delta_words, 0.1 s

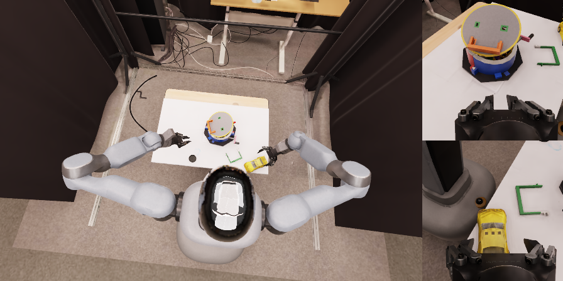R 335 1311 306, -48 86 -16, -35 -3 94, 86. L -119 1239 414, 57 77 28, 44 0 -90, 23. Camera 1400, 1 95 31, 100 -1 0

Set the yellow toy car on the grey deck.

R left 1 down 13 near 3 tipnear 1 ccw 1 open 1 L open 1
